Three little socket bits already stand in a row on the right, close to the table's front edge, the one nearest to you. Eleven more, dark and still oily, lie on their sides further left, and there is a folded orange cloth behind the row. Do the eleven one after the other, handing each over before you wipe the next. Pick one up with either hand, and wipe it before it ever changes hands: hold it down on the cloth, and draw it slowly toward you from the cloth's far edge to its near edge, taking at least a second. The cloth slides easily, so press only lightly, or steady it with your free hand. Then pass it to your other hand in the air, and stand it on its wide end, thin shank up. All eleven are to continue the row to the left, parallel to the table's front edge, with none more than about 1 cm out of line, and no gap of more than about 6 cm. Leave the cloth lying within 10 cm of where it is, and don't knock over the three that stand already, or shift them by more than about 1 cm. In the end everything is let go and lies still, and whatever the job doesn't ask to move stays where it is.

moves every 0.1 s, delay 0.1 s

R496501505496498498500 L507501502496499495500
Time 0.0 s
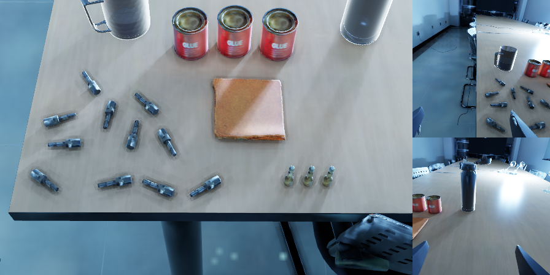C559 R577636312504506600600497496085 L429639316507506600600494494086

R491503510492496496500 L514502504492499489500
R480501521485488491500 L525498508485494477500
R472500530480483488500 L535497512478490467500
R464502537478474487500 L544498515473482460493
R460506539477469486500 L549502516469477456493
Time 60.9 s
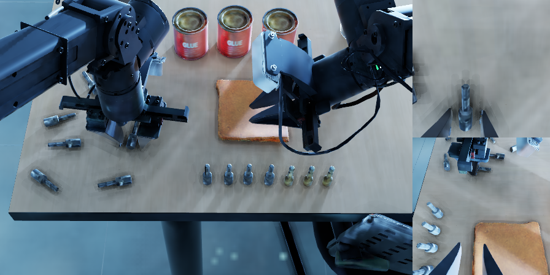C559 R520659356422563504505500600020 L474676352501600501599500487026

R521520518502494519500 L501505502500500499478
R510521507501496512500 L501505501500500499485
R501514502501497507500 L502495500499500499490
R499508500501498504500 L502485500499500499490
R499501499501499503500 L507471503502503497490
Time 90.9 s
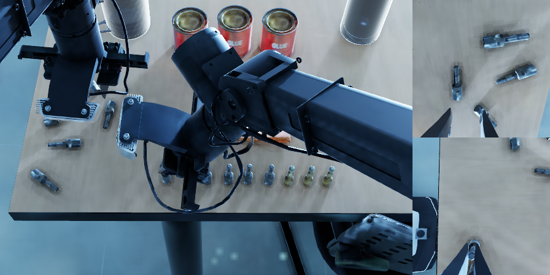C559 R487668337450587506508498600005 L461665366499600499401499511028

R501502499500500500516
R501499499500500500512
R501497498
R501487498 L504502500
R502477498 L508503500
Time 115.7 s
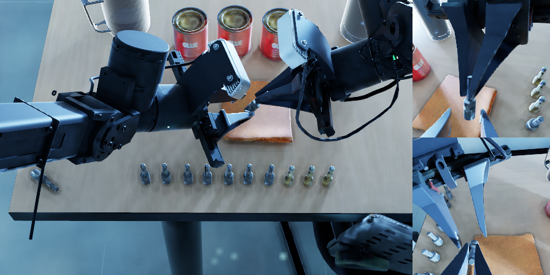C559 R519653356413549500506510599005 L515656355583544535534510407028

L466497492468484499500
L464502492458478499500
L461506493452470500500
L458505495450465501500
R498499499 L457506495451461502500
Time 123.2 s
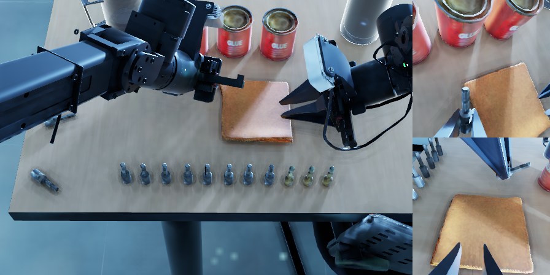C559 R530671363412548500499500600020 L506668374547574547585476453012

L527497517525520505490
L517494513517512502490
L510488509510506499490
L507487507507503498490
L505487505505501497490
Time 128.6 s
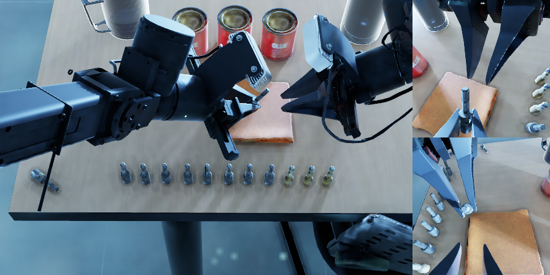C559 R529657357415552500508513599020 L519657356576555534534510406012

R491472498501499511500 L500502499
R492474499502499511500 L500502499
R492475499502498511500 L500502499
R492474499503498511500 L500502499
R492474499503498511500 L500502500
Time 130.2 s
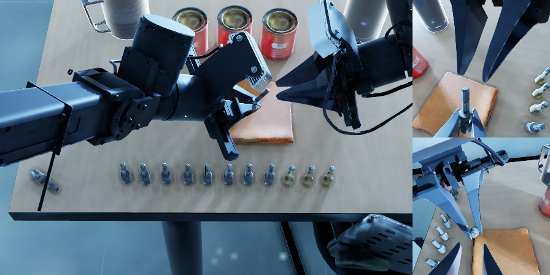C559 R526650357410543500506514599020 L519657356576555534534510406012

R485506501
R487505501
R490504502
R496502502500501499480
R499501502500501499480
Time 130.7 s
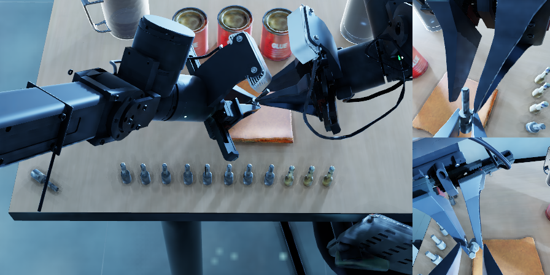C559 R520652356409542499505514599014 L519657356576555533534510406012

R501501501500501499493
R501501501
hold
hold
L500499501501500499517
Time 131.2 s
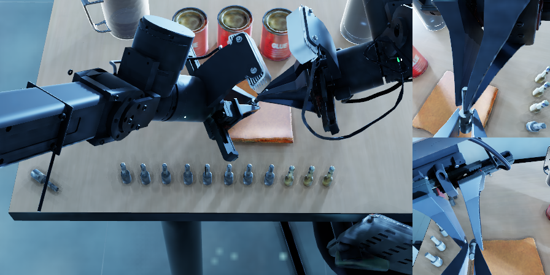C559 R520652356409542499505515599005 L519657356576556533534510406012

L500499501501500500517
L495496498500500500514
L490493496
L473490492502503505500
L458489490504505510500
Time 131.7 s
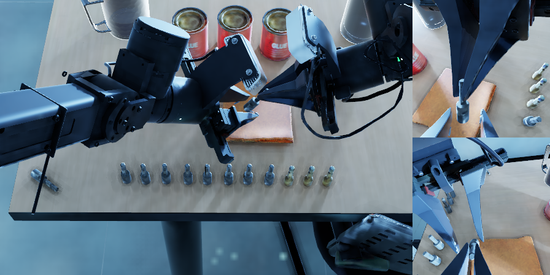C559 R520653357410543500506514599005 L516656355576556533533510406028

R498500499 L442495489505508517500
R495500498500500499496 L434502487505512523500
R480500493501500494496 L427508484504516527500
R465501488502500489496 L422509482504518529500
R446501482503500484496 L419508483503519530500
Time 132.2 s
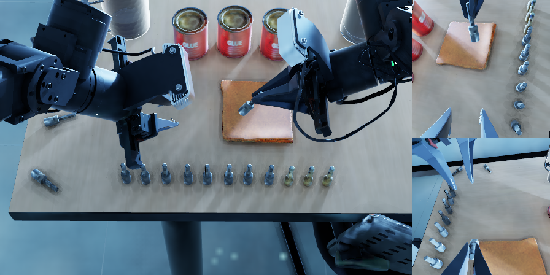C559 R516653355412548500507513599005 L487655350561575526512523403028

R437502480504501480496 L419507484502521529500
R431503478504501478496 L419508483500523529500
R431503478504502477496 L419508481499523528500
R436505479503503477496 L420510481497524527500
R441512479502503477496 L420513482495525526500
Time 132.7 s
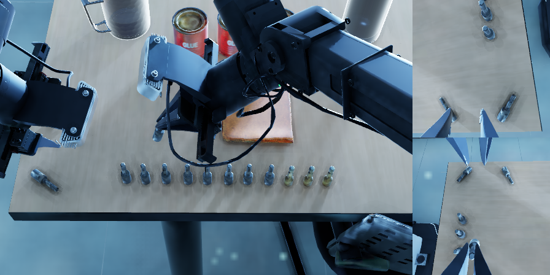C559 R484651343431573503506502600005 L450658344531594512472521406028

R456521484501503481496 L428517484494523524500
R469526488500503485496 L435519484493521521500
R487530496500503491496 L455516487494515515500
R497530502500502495496 L471512490494510510500
R500523505 L487506494496506505500
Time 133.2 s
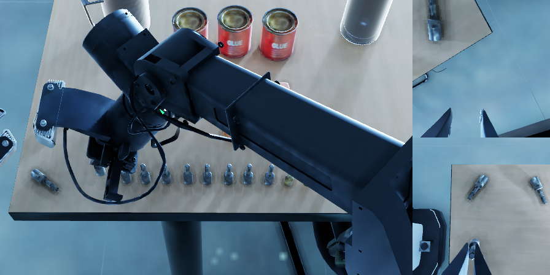C559 R466660335450586505507499600005 L421664339504600502443504418028

R500518505 L495503495497503502500
R500510503 L497501496
R499505503 L498501496
R499504503 L497501496
R500504503 L497501496
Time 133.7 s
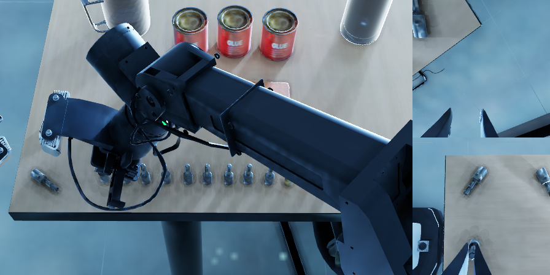C559 R466665336450587505508499600005 L420665338502600500440501420028

R500504503 L498501497
R499504503 L499500498
R500503502
R500501502
hold
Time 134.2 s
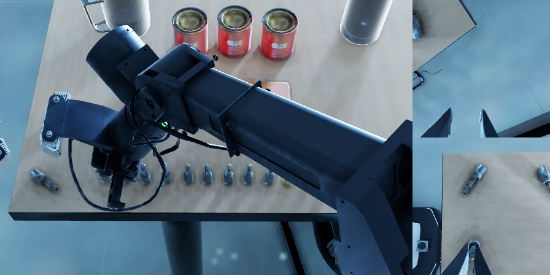C559 R466666336451587505508499600005 L419666337501600499440499420028

hold
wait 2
R500502500
R500503500
R500505500
R501508500
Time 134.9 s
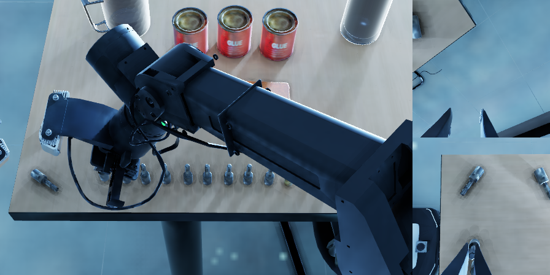C559 R466666337450587506508498600005 L419666337501600498440499420028

R501508500
R501506500
R500503499500500500516
R500502499500500500516
R501499499500500500512
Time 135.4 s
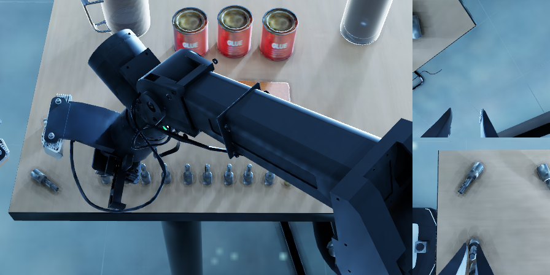C559 R466668337450587506508498600013 L419666337501600498440499420028

R501497499
R501487499
R501477499
R506471500500500501500 L510500500
R511470501500500502500 L519500500
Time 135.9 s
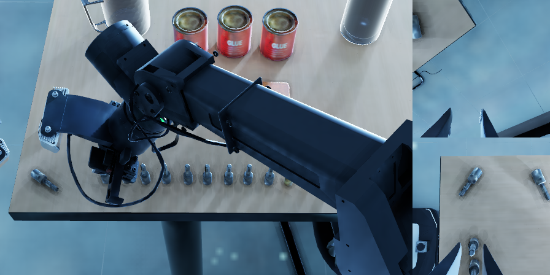C559 R466664337450587506509498600020 L419666337501600498439499420028

R528478509500498507500 L537500499
R542486515500497511500 L548500499
R557494523500496514500 L550507499
R562495526501495517500 L543514500500497499500
R564494525502494519500 L525523501501496499500
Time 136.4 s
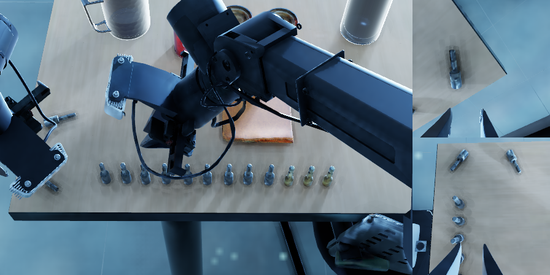C559 R485658345440580504509501600020 L438667337501600498437499422028

R565494525503493520500 L512528501501497500500
R565495524503493520500 L504525502
R564498522502493519500 L502519503
R557511516500493517500 L501510503501499499486
R549518512500494515500 L500504501501499499486
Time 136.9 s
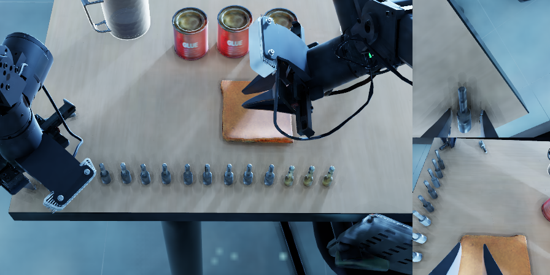C559 R515658359421562504505499600020 L443676337500600498439499421028

R530523506500495511500 L500504499500499500478
R515524501500496508500 L499504498499499500484
R502518497500497506500 L500494498499499500489
R498512497500498504500 L500484498499499500489
R497504498500499503500 L506470502501496498489
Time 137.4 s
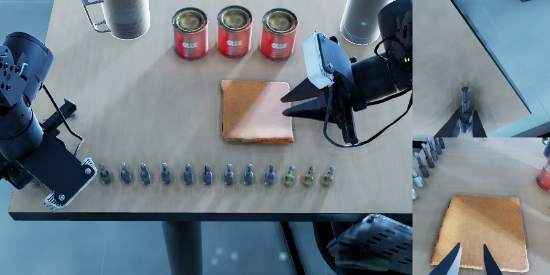C559 R531669363414551500500500600020 L443676337501600499439500421012

R498500497 L512460506504493496490
R498498496499500503500 L530468516507483491490
R498498496498500503500 L545480522508475486490
R498497497 L560491531509467480490
R498496497 L567495538510462476490
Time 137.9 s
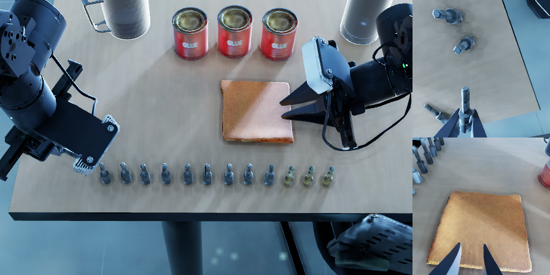C559 R530671363413550500499498600020 L455664344510599508459512410012

R498497498 L572495542509460472490
R499498498 L574493544508460469490
L574493545505461466490
L574492545504462465490
L572495544502465464490
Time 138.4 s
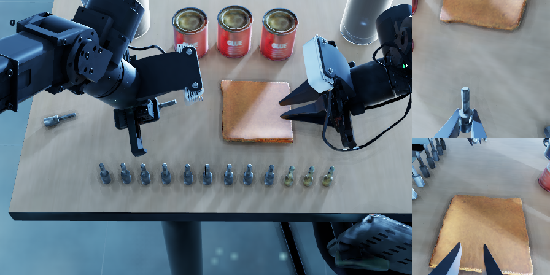C559 R530671363412548500499499600020 L487665362536587533524525406012

L570497543501468463490
L558499537500474466490
L548499531499480470490
L531496521500488480490
L517494513502494488490
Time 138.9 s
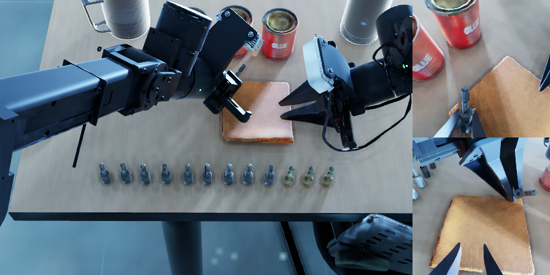C559 R530671363412548500499499600020 L512670376552569550565505425012

L508490508503497494490
L506489506503499496490
L504490505503499497490
L503491505503500497490
L503491505503500497490
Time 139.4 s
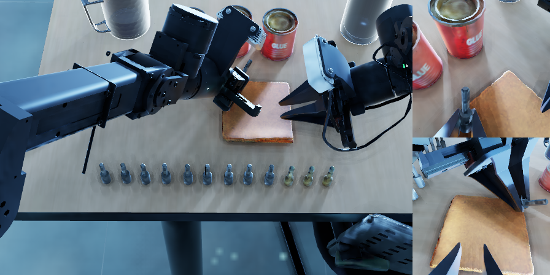C559 R530671363412548500499499600020 L515671378555565552570499428012

L503492504502500498490
L502493503
L502495502
L501498500
hold
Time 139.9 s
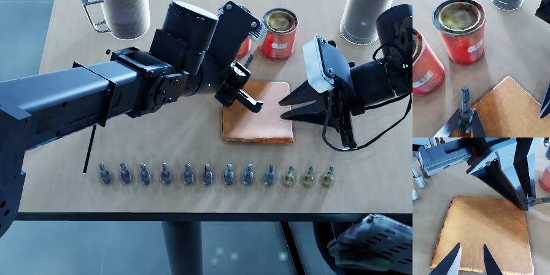C559 R530671363412548500499499600020 L516669379555564554570499429012

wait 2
R500504500 L501501501
R500507500 L501504501
R501513501 L501509501
R501518501 L502513500
R502518500 L501513500
R502513500 L500511500
R502509501 L500507497
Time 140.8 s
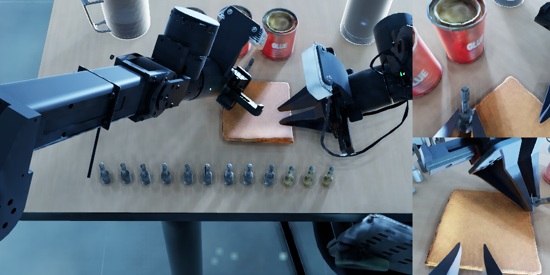C559 R530674362412547500499499600020 L517672380556563554570499429012

R502509501 L500506494498501500490
R502509500 L499506489496502501490
R502509500 L499506483494503502490
R502509500 L499507478492504502490
R502509500 L499507476491505502490
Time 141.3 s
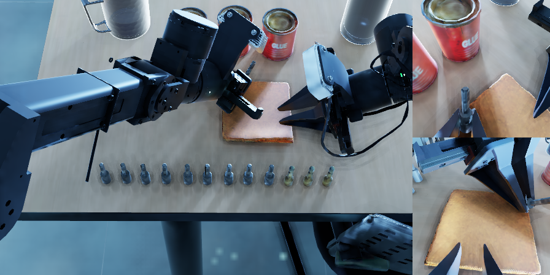C559 R530674363411546500499499600020 L517672377558563552569497427012

R502508500 L498507475491505502490
R502508500500500497500 L498507475491505502490
R502508500500500496500 L499506475492505502490
R502507500500500496500 L499506475492505502490
R502507500500500496500 L498506475492505502490
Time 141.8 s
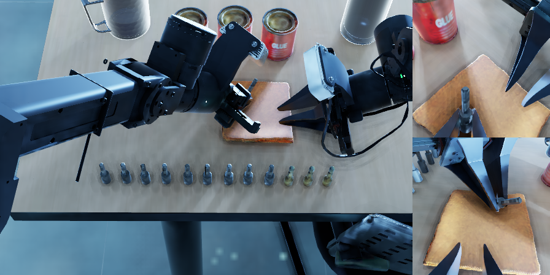C559 R530674363411545500499498600020 L517672369561568542564490423012

R503507501500500496500 L498506475491505502490
R503506501500500497500 L498506475491505502490
R502506500500501497500 L498506475492505502490
R502506500500501497500 L498505476492505502490
R502507500500500496500 L498505477493505502490
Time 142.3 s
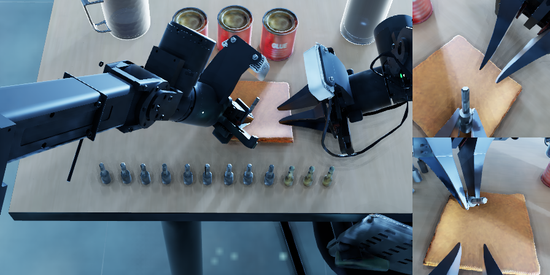C559 R530674363411545500499498600020 L517672360563571531559482421012

R503507500499500496500 L497505482494503501490
R503506500499500496500 L498504486495503501490
R502502500500501496500 L498494490498503501490
R502498499500501496500 L498486492500503501490
R502481498499501497500 L500473497509507499490
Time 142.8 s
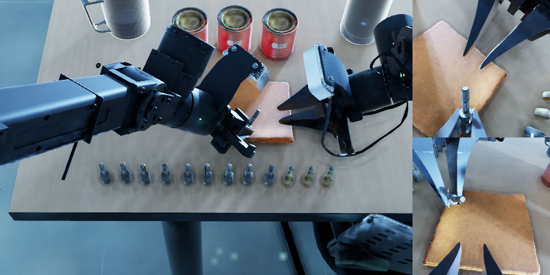C559 R530674363411546500499498600020 L517672355564573525556478420012

R500465496497501498500 L502466500516511497490
R496448492495502503500 L503470501523515495490
R489433490494503509500 L504477502527517495490
R486438488493504511500 L504484503523513496490
R484448485492504513500 L503486504518509497490
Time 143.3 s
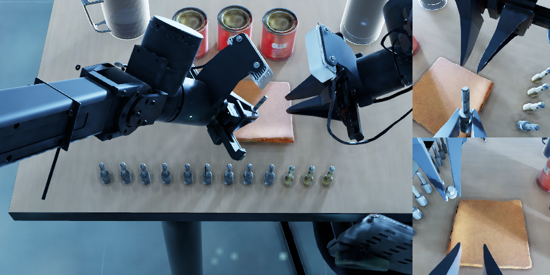C559 R531663361415553500503504600020 L519660355573561531539499408012

R485460486493503512500 L502490502511505498490
R487465491495502512500 L500495500505503499490
R490471495498500511500 L499498499
R491475497500499510500
R492477497501498509500 L500498499
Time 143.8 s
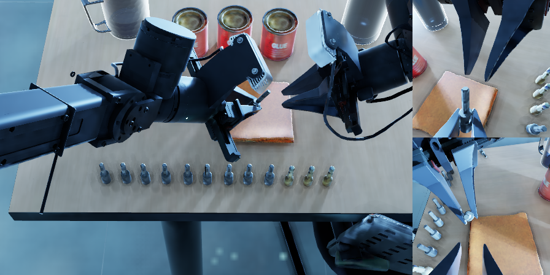C559 R529656357414551501509513599020 L519658356576555534534510407012

R492477497501498509500 L500498499
R492477497501498509500
R492477497501499509500
R494480498501499508500
R496487499501499506500
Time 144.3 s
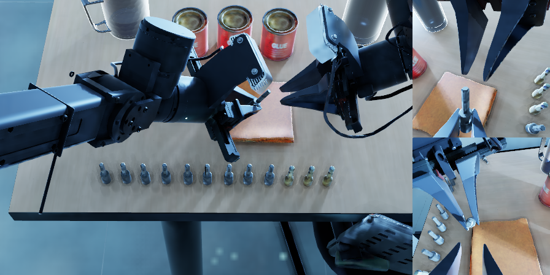C559 R527652357412547500508513599020 L519657356577555533533510406012

R498494499500499504500
R499497499
hold
hold
hold
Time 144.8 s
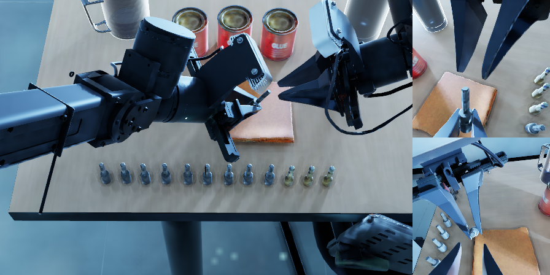C559 R527650356410543500506514599020 L519657356577555533533510406012

R497502500
R494503500
R488506500
R485508500500500499500
R486506500
R490504502
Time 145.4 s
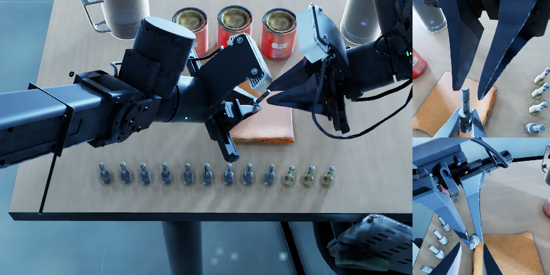C559 R522652356410543499505514599020 L519657356577555533533510406012

R496503502501501498480
R500502502501501498480
R501502501501501498493
R502502502
R502501502
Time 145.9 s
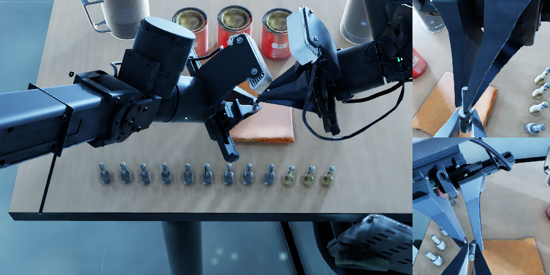C559 R520652356409542499505514599005 L519657356577555534534510406012

R502501502
R501502501 L500500499500500500517
R501502501 L500500499500500500517
R501501501 L495497498500500501514
L490495496
L472493496497500505500
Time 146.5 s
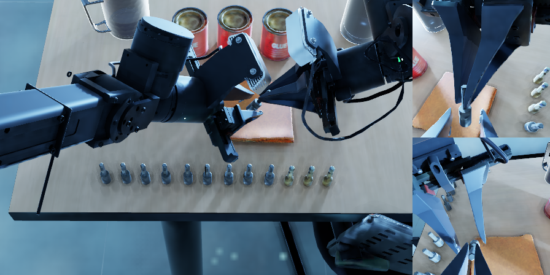C559 R521653356411545500506512599005 L519657356577555533533510406028

R499498499 L457494497495499509500
R497498499 L441501500492499515500
R495499498500500499496 L433508501490499519500
R479499493501500495496 L425512502487499523500
R464501489501500491496 L421511503487499525500
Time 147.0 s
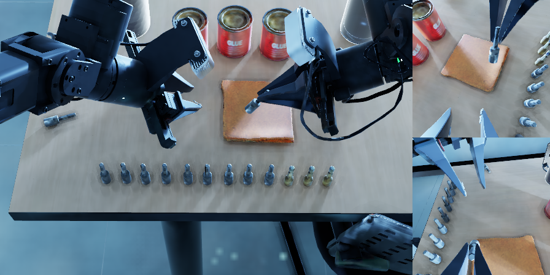C559 R519653356411546500507513599005 L495654356565570529534507406028

R445501485503500486496 L419512502487499526500
R437503483503501482496 L418516500486499527500
R431503482503502480496 L417519499485499527500
R430503482503503479496 L417519500485499527500
R432504482503503479496 L421522499486499526500
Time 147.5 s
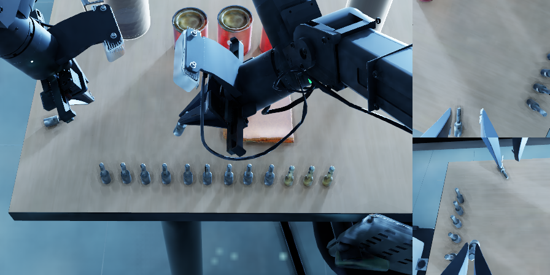C559 R494653347423564500506507600005 L461656360537591518535504406028

R434510481502503478496 L426524498486499524500
R445516483501504480496 L443521497489500519500
R454520485501503482496 L456518497491500515500
R473527491500503487496 L476511497494501509500
R489531497500503491496 L490507496496501505500
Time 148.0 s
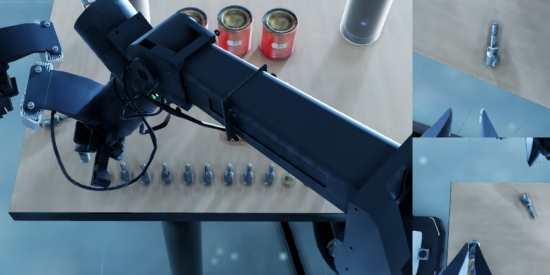C559 R460655337445584504506499600005 L430664362505600503537501407028

R499528503500503496496 L496504495497501502500
R499523505 L497504496497500502500
R499515505 L498504496497500502500
R499508505 L498503496497500502500
R499505504 L498502497
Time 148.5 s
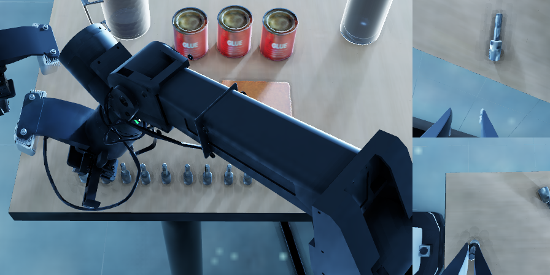C559 R459665336450587504508500600005 L429665362503600502536501407028

R500504504 L499501498
R500504504
R500504503
R500503502
R500501502
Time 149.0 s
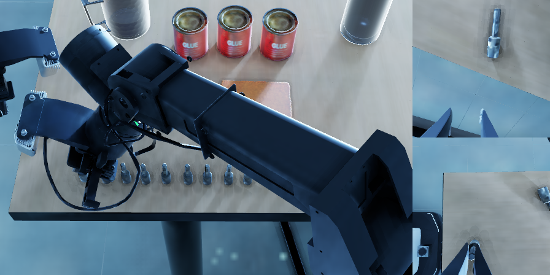C559 R459666336450587505509499600005 L428665362502600500536500407028

hold
hold
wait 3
R500501500
R500503500
R500505500
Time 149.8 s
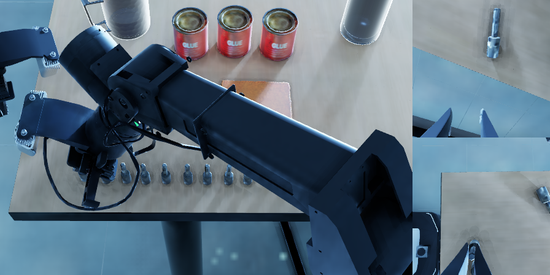C559 R459666337450586506509499600005 L428665361502600500536500407028

R501507500
R501507500500500500496
R501506500
R500503500500500501516
R500501500500500501516
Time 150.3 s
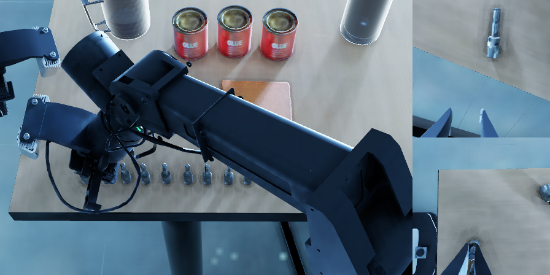C559 R459668337450586506509499600005 L428665361502600500536500407028

R500498499500499500512
R500494499
R501485498
R502479497
R507473499499499501500 L510501500
